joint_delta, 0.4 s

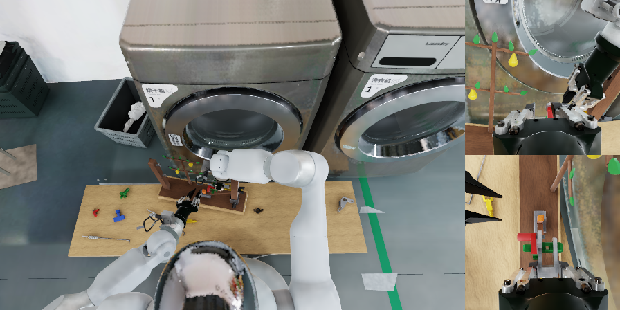R joints 51 89 -113 82 100 -36 -14, 510 30 319, 12 11 -99, 97 -22 10, 30. L joints 64 -36 4 -128 -66 11 -35, 460 119 395, 83 -32 -45, -23 -94 25, 25. Camera 41 -41 1491, 47 1 -88, -3 -100 -2

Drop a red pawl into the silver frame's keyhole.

R474504485421465508363470 L500500500500500500500501
